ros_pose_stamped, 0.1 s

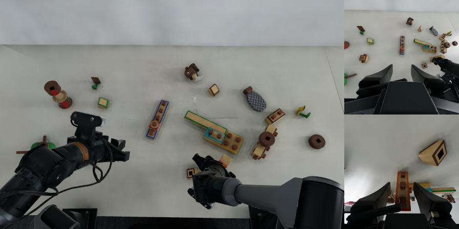R 170 -148 56, 38 -33 -86, 65 76 -1, 55. L 202 161 231, 48 -32 -82, -30 -94 19, 44. Camera 2 2 849, 42 1 -91, 1 -100 0
right_pose: {position: {x: 0.1704, y: -0.1479, z: 0.0556}, orientation: {x: 0.331, y: 0.907, z: -0.093, w: 0.243}}
right_gripper: {position: 0.0550}
left_pose: {position: {x: 0.2020, y: 0.1613, z: 0.2314}, orientation: {x: 0.946, y: -0.118, z: 0.271, w: 0.136}}
left_gripper: {position: 0.0443}

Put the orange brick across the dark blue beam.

right_pose: {position: {x: 0.1771, y: -0.1517, z: 0.0416}, orientation: {x: 0.331, y: 0.907, z: -0.089, w: 0.243}}
right_gripper: {position: 0.0553}
left_gripper: {position: 0.0446}
